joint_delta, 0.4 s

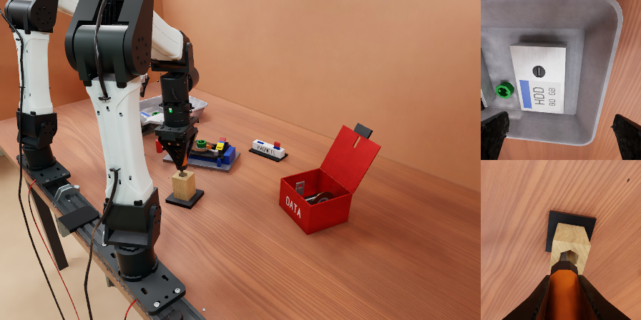R joints 38 94 67 -66 0 -84, 215 -84 116, -4 -4 -100, 86 51 -5, 24. L joints 18 104 79 -59 0 109, 334 366 118, 9 4 -99, -100 0 -9, 86. Camera -183 -695 521, 60 62 -50, 72 -70 0

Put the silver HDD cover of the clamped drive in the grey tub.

R503490465546508502476 L500500500500500500501
